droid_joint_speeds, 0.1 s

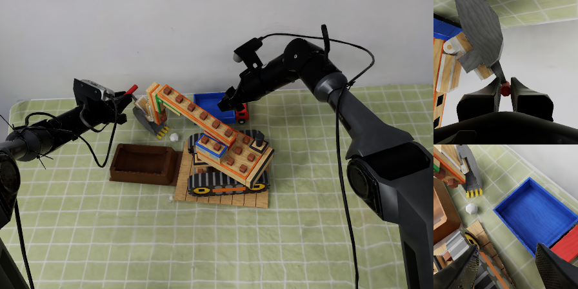R joints 19 137 -126 37 59 -37, 508 2 132, 20 63 -75, 78 -56 -26, 54. L joints 15 123 -72 72 -49 -51, 537 265 118, 77 -54 -34, 54 83 -11, 12. Camera 13 -3 711, 54 5 -84, 1 -100 -5

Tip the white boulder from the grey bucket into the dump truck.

[0.00, 0.00, 0.00, 0.00, 0.00, 0.00, 0.45, -0.05, -0.05, 0.08, -0.07, 0.02, 0.05, 0.93]
